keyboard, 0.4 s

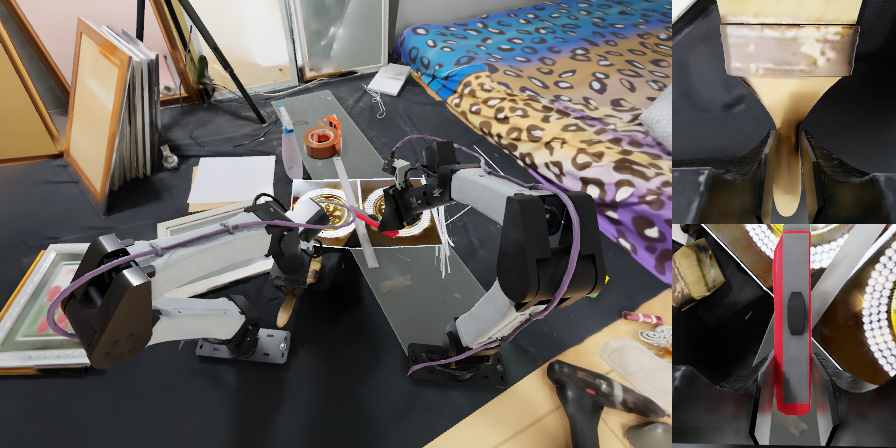R 126 613 477, -69 68 26, 62 36 70, 28. L -96 664 322, 4 98 17, 98 0 -21, 20. Camera 722, 0 79 61, 100 0 0

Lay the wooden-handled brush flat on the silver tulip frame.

R> x28 L> r30 s2 i12 l3 x20
